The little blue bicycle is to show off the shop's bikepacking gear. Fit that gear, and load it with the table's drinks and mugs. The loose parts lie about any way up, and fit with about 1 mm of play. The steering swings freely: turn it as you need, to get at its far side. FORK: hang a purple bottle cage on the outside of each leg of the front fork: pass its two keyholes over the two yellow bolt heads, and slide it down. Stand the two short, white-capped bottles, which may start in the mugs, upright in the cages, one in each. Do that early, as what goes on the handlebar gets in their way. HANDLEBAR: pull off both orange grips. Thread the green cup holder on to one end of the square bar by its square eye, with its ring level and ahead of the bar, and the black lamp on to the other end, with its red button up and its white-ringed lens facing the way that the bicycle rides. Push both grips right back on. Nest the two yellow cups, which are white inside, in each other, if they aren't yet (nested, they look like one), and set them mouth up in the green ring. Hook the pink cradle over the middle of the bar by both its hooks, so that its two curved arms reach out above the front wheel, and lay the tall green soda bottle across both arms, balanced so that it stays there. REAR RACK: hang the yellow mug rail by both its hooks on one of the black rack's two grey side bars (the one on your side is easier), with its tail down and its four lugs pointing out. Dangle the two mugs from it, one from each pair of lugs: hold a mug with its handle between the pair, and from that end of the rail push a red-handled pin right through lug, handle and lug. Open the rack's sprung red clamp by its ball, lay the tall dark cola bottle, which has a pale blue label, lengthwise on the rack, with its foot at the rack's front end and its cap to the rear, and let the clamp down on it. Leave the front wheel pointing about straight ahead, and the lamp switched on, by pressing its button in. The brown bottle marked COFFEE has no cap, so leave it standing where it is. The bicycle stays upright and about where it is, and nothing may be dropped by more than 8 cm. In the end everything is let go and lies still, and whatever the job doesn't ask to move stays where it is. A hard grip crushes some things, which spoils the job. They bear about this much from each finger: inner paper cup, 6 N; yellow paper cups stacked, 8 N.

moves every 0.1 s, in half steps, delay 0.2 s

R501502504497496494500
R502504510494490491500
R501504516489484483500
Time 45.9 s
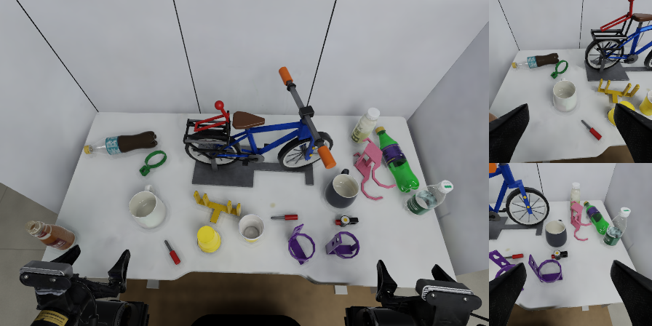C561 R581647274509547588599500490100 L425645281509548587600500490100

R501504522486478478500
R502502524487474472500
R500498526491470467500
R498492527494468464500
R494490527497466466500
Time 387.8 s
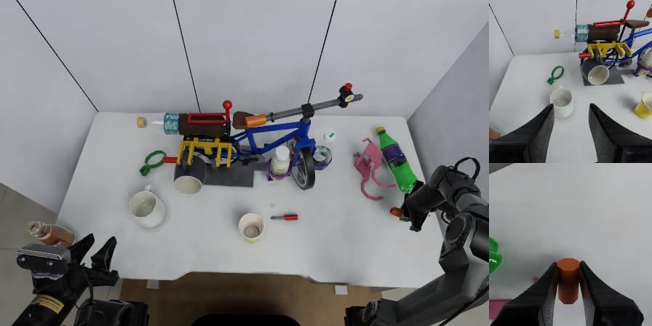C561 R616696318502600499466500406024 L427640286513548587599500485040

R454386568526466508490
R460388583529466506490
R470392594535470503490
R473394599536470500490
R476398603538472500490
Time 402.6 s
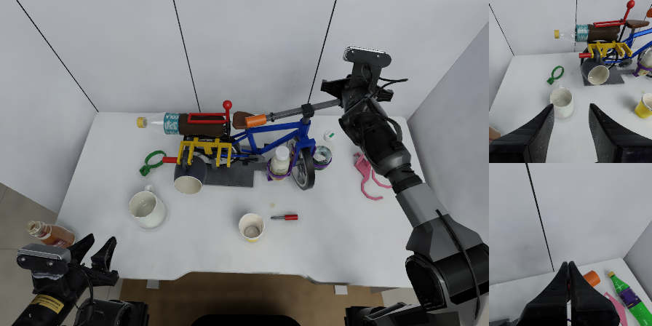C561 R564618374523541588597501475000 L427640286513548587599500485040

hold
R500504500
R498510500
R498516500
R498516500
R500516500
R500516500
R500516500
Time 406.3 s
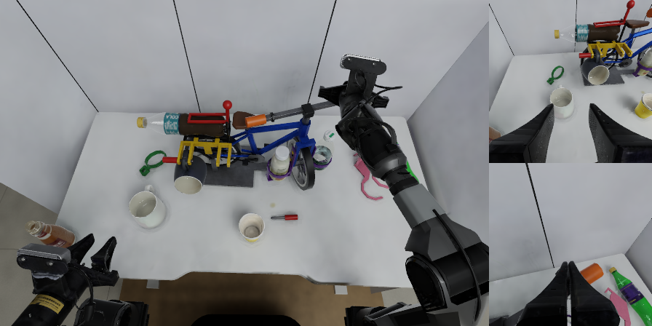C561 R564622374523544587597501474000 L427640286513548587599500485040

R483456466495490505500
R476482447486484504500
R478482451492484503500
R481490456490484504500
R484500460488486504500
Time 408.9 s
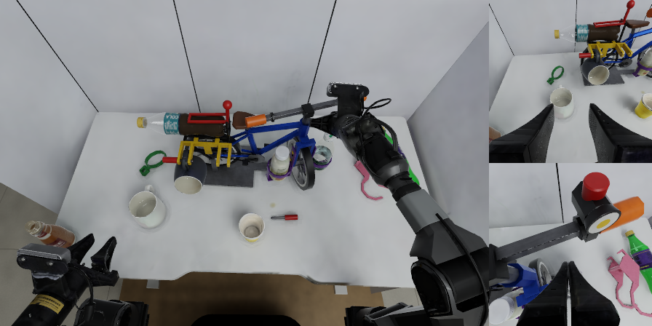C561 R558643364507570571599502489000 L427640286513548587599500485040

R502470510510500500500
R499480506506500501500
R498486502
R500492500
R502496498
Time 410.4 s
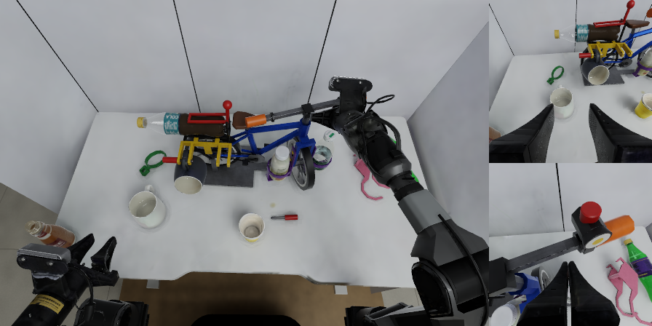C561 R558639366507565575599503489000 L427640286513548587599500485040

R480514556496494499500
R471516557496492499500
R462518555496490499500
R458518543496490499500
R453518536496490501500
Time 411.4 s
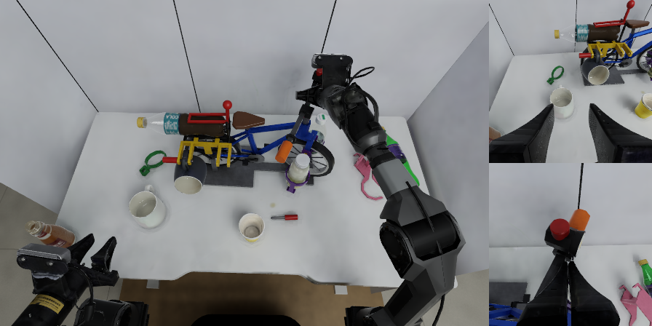C561 R549637382502564577600502496000 L427640286513548587599500485040

R470518505496494499500
R490518502496496499500
R508518499496496499500
R509502491
R503486483
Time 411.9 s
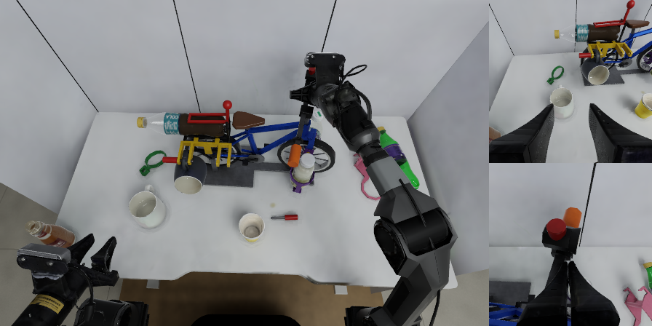C561 R546637383500565576600502498000 L427640286513548587599500485040

R498464476
R497452470
R495464479
R494484487
R489500494
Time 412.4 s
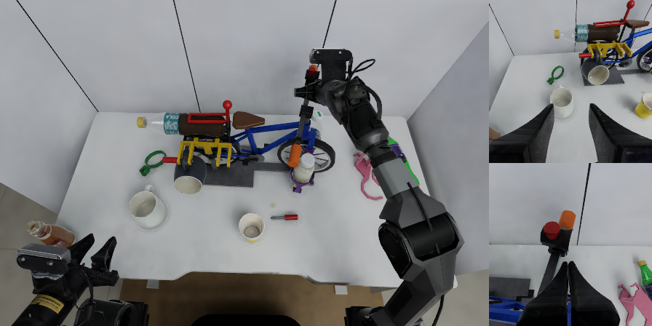C561 R548630379501565576600502498000 L427640286513548587599500485040

R489506496
R489506496
R489506496
R490504498
R494504499
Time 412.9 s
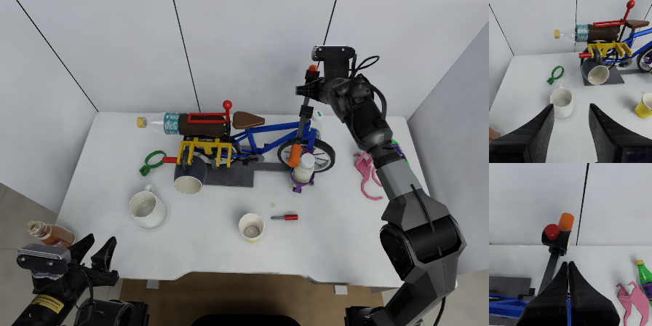C561 R548629379500565576600502498000 L427640286513548587599500485040

R498504498
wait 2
R501496496499504506500
R503490491500508512500
R506482485499514522500
R509476480501520530500
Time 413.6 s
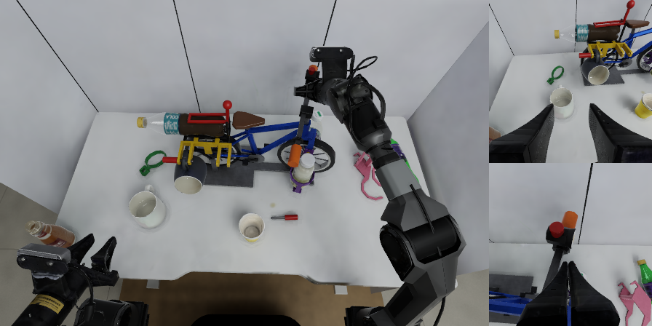C561 R547630378499566575600503498000 L427640286513548587599500485040

R511480480500524538500
R513486482498526541500
R514494488497528543500
R513498492497530543500
R511500494495530543500
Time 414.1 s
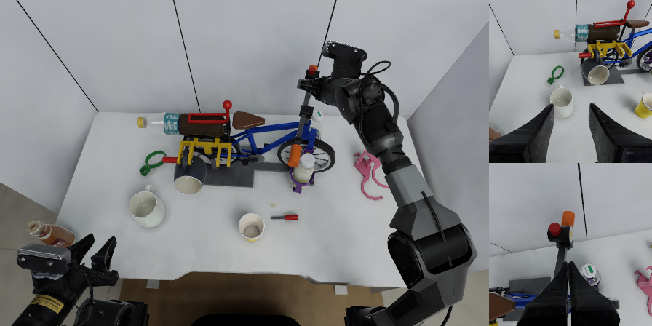C561 R547625374495565575596524486000 L427640286513548587599500485040

R510500496494530541500
R510498498494530541500
R510498498494530541500
R512498498494532541500
R512496498494532541500
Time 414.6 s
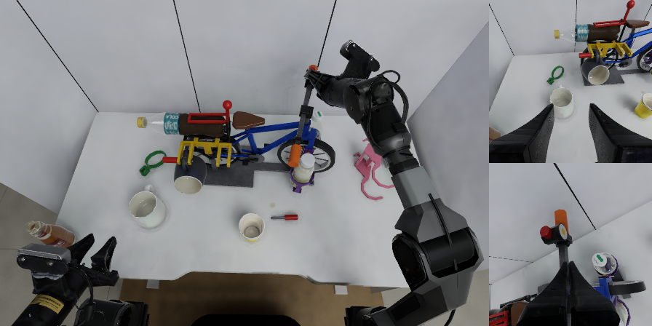C561 R548626373491567574578551464000 L427640286513548587599500485040

R512496498494532541500
R512498500492530542500
R510498502492530542500
R510498502492530542500
R509500507492530542500
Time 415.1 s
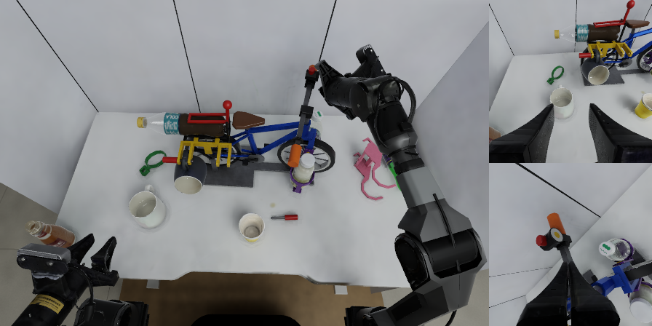C561 R549626373487567573552567447000 L427640286513548587599500485040

R508502511494530541500
R507514519494528539500
R504524528496526537500
R503542532496518525500
R501554532496510513500
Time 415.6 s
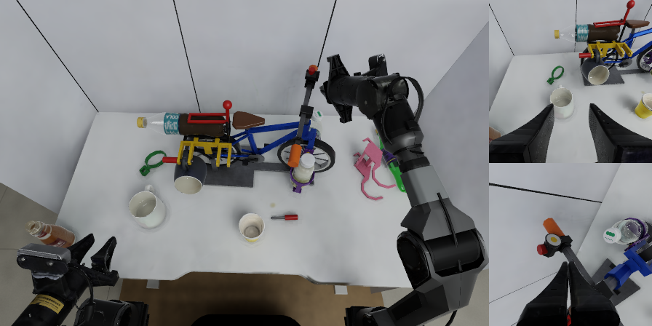C561 R550626374483566573522575438000 L427640286513548587599500485040

R500556528497504505500
R503542522
R505536519
R505532517
R504532515
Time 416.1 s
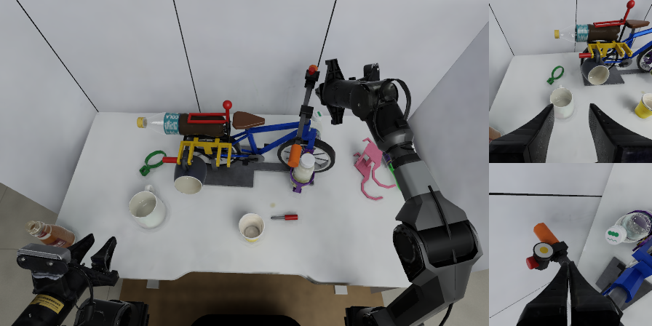C561 R549633377482566573516575436000 L427640286513548587599500485040

R504532515
R504532515
R504532515
R504532514
R506526511
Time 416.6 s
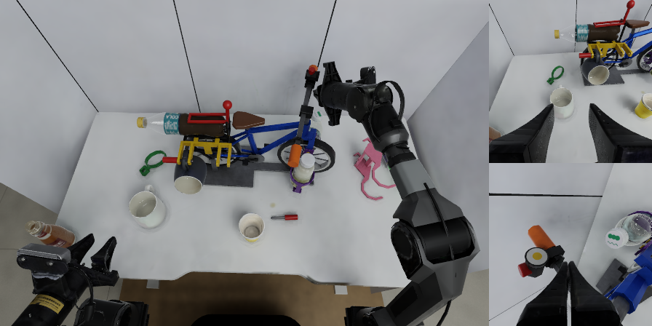C561 R548636379482566573515575436000 L427640286513548587599500485040

R506520509
R507516507
R507514507
R507514507
R507514507
R507514505
R503510504
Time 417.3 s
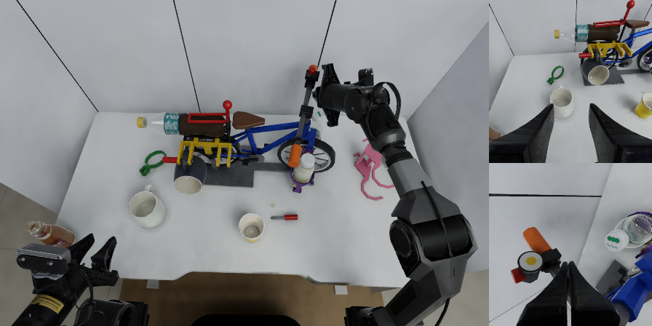C561 R549639380482566573515575436000 L427640286513548587599500485040

R500504502
hold
hold
hold
R492498501
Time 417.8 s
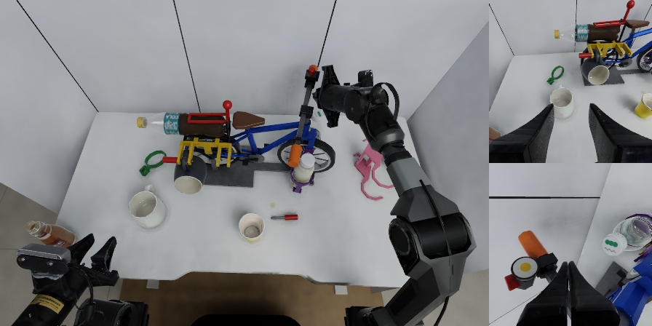C561 R549640381483567573515575435000 L427640286513548587599500485040

R483498505500502502500
R475496508
R469494509502498502500
R475492506
R480492503
R494494499
R509494494
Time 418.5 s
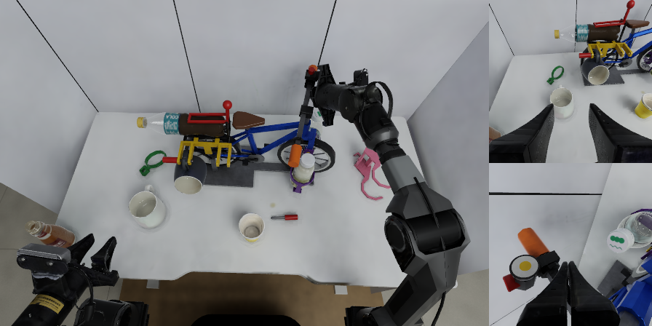C561 R546640382482566573514575435000 L427640286513548587599500485040

R512480488
R509464480
R508446472
R507430469
R506440475
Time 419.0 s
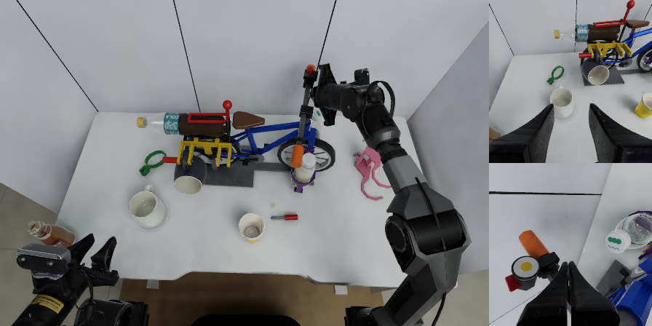C561 R547639381482567572515574435000 L427640286513548587599500485040

R505460483
R504476489
R503482493
R501482494
R501482494
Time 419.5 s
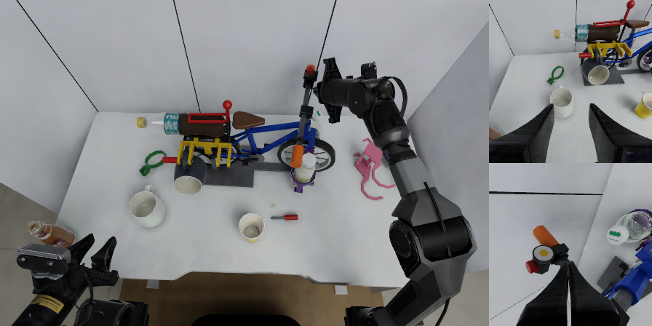C561 R548633379482567572515574435000 L427640286513548587599500485040

R501484494
R501488496
R500494498
hold
hold
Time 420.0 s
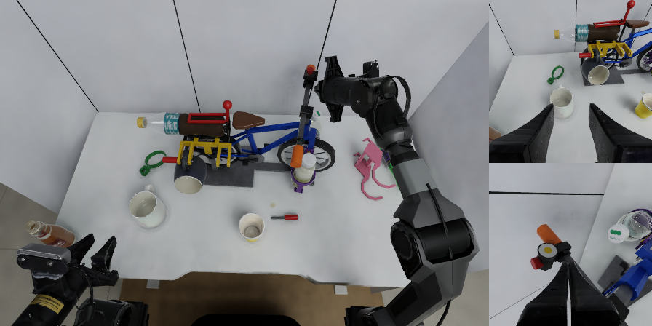C561 R548631378482566573515575436000 L427640286513548587599500485040

hold
R518508499497506505500
R536514498493510507500
R558530495488518514500
R569546491483524519500
R549540492486518514500
R547542489484520517500
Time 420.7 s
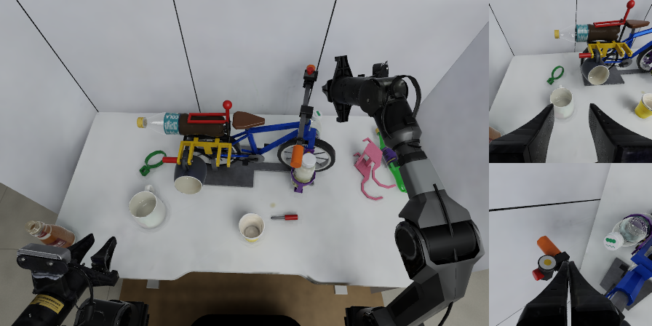C561 R555632378483567572507574433000 L427640286513548587599500485040

R554546483481522521500
R542538485485518519500
R546542483483522521540
R549544478479526523540
R557550475476530528540
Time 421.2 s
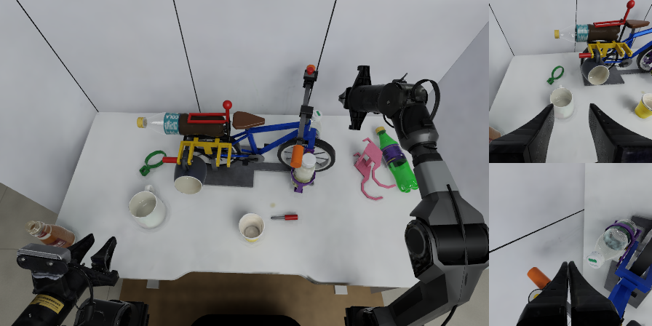C561 R566640375485573567487566426011 L427640286513548587599500485040

R562554472474532530538
R562556470476532530524
R560558470476532530509
R562560470476534530500
R562560468476534530500
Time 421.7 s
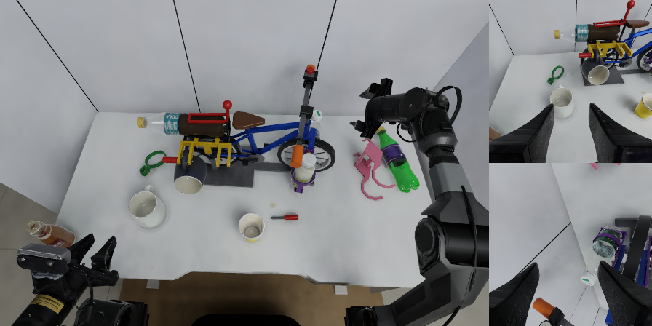C561 R578647371485578560462552423069 L427640286513548587599500485040

R560566468474534530500
R560572468474534530500
R537560478479524522500
R535564476479524522500
R540570473478528526500
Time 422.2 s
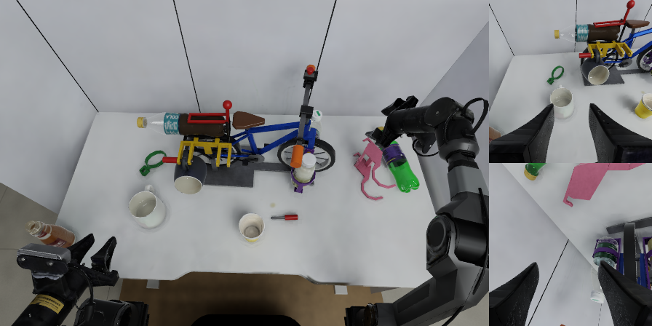C561 R593656365484583553435531431069 L427640286513548587599500485040

R546580471476534530500
R546584469474534530500
R529566477481524523500
R518562483483520521500
R512560486485518519500
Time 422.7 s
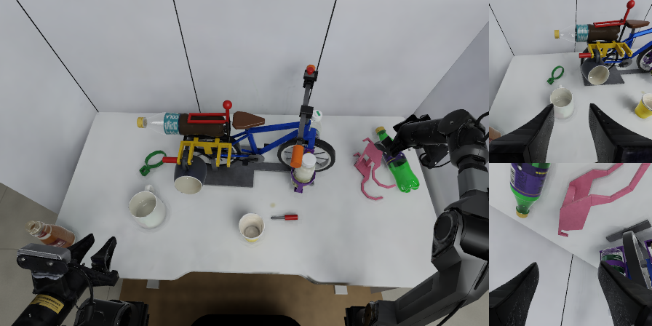C561 R602667360481586548419514443069 L427640286513548587599500485040

R512560486485518519500
R506550489488514514500
R501544496492510511500
R496542501493508507500
R494542503493506507500
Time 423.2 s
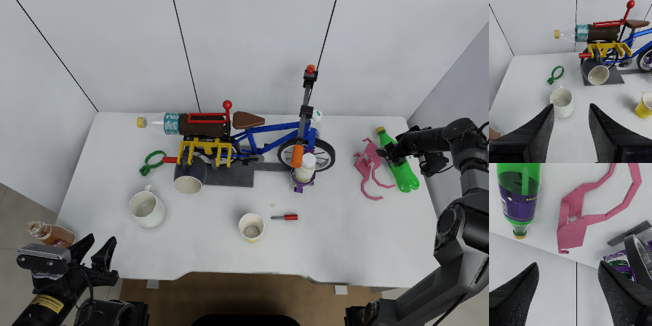C561 R604673359478587545414504449069 L427640286513548587599500485040

R494542503493506505500
R492540503495504505500
R492540503495504505500
R490540504495504505500
R490534502495502505500
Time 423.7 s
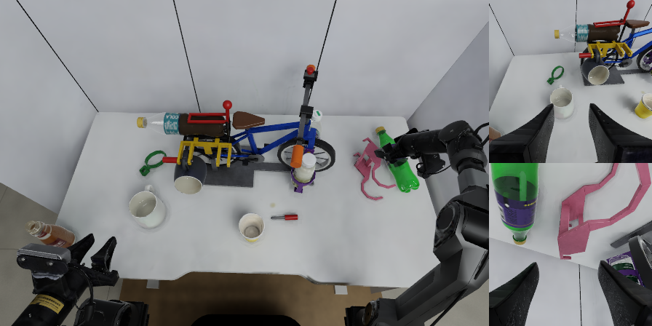C561 R605676360478586545412503452069 L427640286513548587599500485040

R490530500495502505500
R490526498495502505500
R491524495495502505500
R491524495495500505500
R491524495494500503500
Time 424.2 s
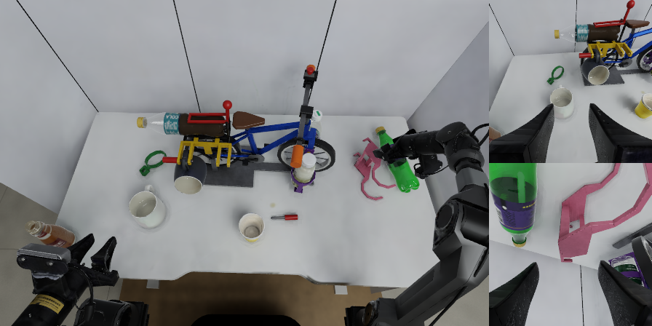C561 R605678360478586545412502453069 L427640286513548587599500485040

R491520497
R494512499
R498504500
R500502500
hold
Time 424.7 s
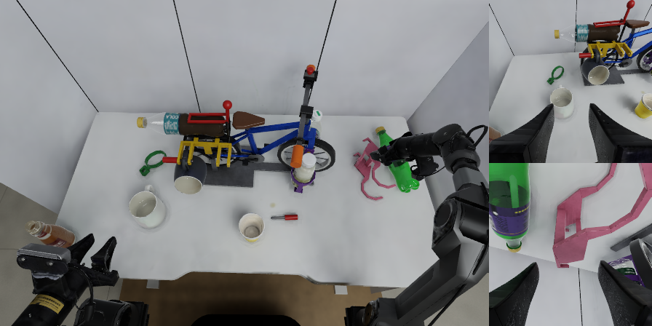C561 R603681360477587543412500452069 L427640286513548587599500485040

hold
R497514507
R492526513
R488534516
R488532516
R490528516
R494516511
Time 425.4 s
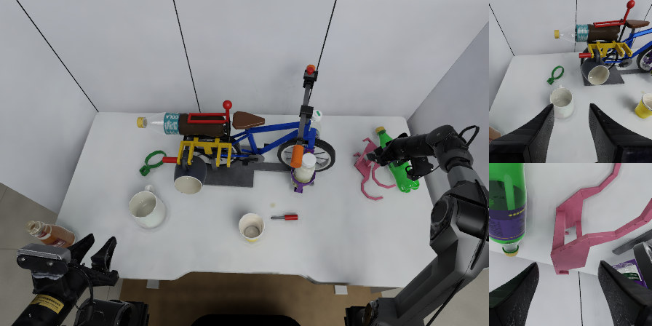C561 R602686362477587543412500452069 L427640286513548587599500485040

R495512509
R495510509500500502500
R495512509
R496512511
R496510513
